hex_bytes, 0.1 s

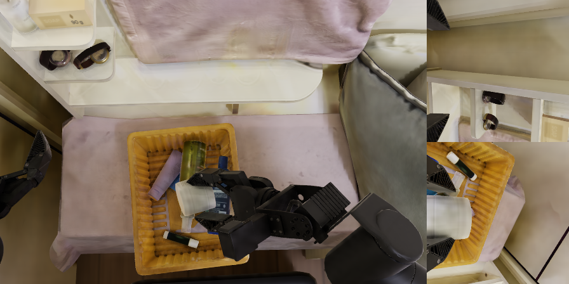R -47 833 118, -73 66 16, -22 -45 87, 63. L -339 719 222, 12 31 94, 99 -7 -10, 108. Camera 950, -2 97 25, 100 2 0

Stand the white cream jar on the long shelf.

81F81B7E37F48077F7920800800800800800800000
